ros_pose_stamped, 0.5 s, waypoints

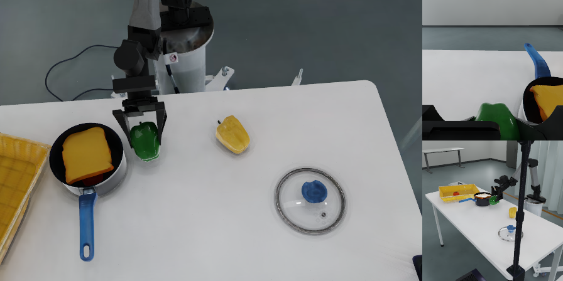R 464 -146 77, 94 -4 -35, -5 -100 -1, 64. Camera 973 -88 971, -48 10 -87, 18 98 1
pose: {position: {x: 0.4638, y: -0.1461, z: 0.0773}, orientation: {x: 0.822, y: -0.023, z: 0.570, w: 0.011}}
gripper: {position: 0.0640}

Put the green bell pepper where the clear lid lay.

pose: {position: {x: 0.4621, y: -0.1464, z: 0.0860}, orientation: {x: 0.819, y: -0.029, z: 0.573, w: 0.015}}
gripper: {position: 0.0238}
